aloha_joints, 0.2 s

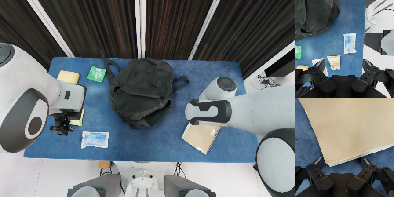R joints -10 19 4 -145 -5 164 98, 450 -287 8, 0 0 -100, -59 81 0, 85. L joints -1 -41 -1 -154 0 112 45, 325 243 298, -2 1 -100, -100 2 2, 85. Camera 189 -3 834, 36 -1 -93, 3 -100 2
[-0.011, -0.710, -0.018, -2.689, 0.001, 1.958, 0.780, 1.00, -0.172, 0.336, 0.073, -2.536, -0.089, 2.866, 1.713, 1.00]

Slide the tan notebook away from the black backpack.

[-0.011, -0.710, -0.018, -2.689, 0.001, 1.958, 0.780, 1.00, -0.181, 0.292, 0.093, -2.615, -0.110, 2.903, 1.623, 1.00]
